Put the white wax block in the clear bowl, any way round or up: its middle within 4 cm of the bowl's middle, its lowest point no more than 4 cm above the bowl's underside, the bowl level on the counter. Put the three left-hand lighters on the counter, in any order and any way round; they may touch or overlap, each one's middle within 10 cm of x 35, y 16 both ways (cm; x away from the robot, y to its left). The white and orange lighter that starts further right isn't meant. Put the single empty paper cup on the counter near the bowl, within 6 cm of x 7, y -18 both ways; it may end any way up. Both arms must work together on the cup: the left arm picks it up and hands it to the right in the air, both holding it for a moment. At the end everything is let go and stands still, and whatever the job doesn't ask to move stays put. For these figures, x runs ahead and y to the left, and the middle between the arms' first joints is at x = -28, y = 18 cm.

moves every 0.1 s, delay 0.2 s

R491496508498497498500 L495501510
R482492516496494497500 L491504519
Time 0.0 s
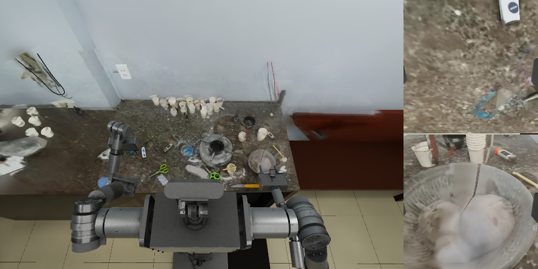C559 R595804377499537593600503500080e608781228 L386801396500600500600500503080e379778340

R469482529494490496500 L482506533499501500500
R459479537492487494500 L477507544
R452473540493485492500 L474506547500501501500
R447473538492483492500 L474505547e480467524
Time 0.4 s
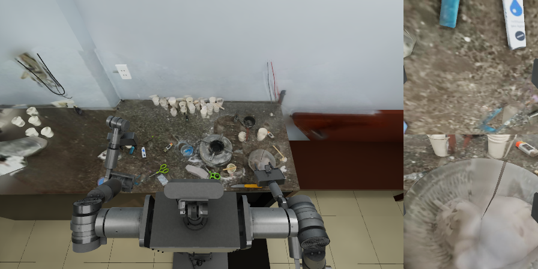C559 R584802385489550586599497515080e607789246 L379803410501600500600499502080e375772345

R443477529491483492500e477518601 L480504534
R439479524491483492500e468508599 L483502525
R435483514490483493500 L490503516499501501500
R435487506490483492500 L494502510
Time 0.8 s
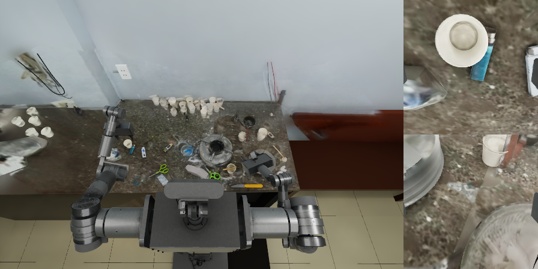C559 R561797394476566571591489541080e601798283 L371805427500600501600500501080e369761353

R435490498491483493500 L498502504
R435495491490484493500
R436497487491485493500 L501502498
R437498485491484493500 L501502498
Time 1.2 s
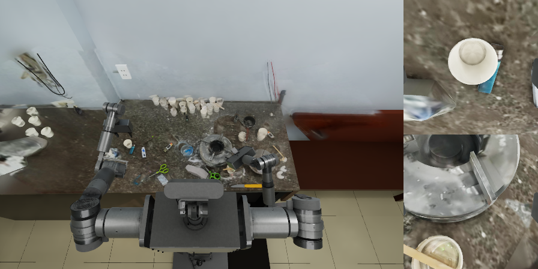C559 R535797392470581550576489564080e586795309 L369805430500600501600500500080e369758356

R437500483490484493500
R437500483490485493500 L500502499
R439500483491486494500 L500502499
R441500483491486494500
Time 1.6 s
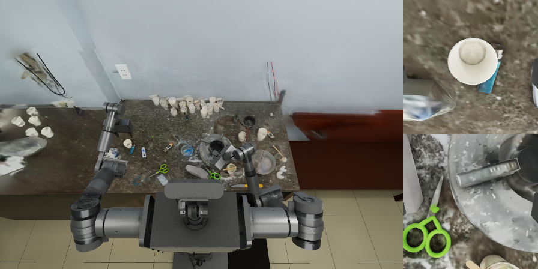C559 R510799384470591529559494581080e570787323 L369805430500600501600500500080e369758356

R454499486493489495500e476477524
R466497491496492496500e487481522
R481499497498494496500
R486498498499496498500
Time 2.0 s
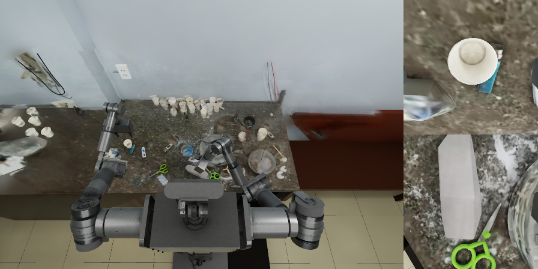C559 R491800378474596513544500590080e558780330 L369805430500600501600500500080e369758356

R493498499
R498497500e502497506
R499498501e504498506
R500499503
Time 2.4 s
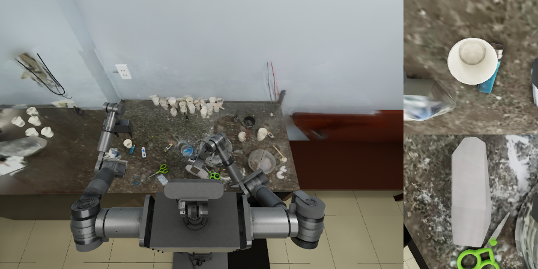C559 R487800376474596510540501591080e556777333 L369805430500600501600500500080e369758356

R500498502
R500498502
R499498502
R499499501
hold
R500498502
R499498502
R499498501
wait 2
R498510502
R498522502501502500500
R499538500
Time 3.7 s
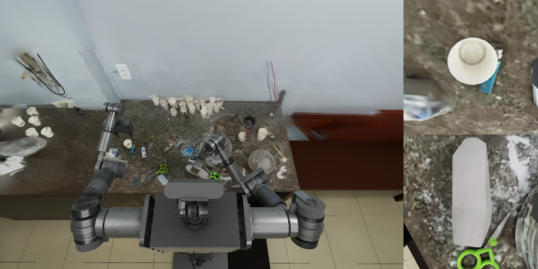C559 R486801377474596511540500591080e558778333 L369805430500600501600500500080e369758356

R498549499e518515489
R499544499e517511494
R503535500
R502523500
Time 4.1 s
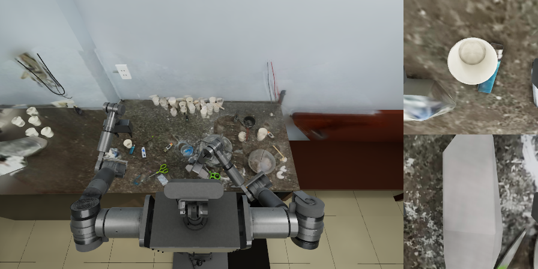C559 R485818377474596512542500591080e562782329 L369805430500600501600500500080e369758356

R501517500
R500511500
R500507500e507499505
R500503501e507498507
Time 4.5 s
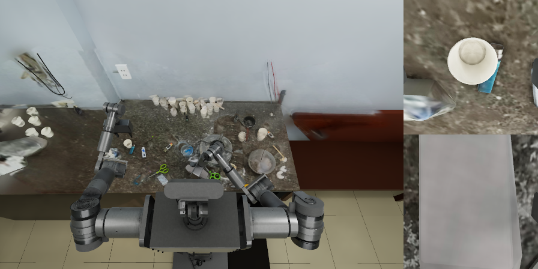C559 R485826377474596511542500591080e565784327 L369805430500600501600500500080e369758356

R502501502
R501499502
hold
hold
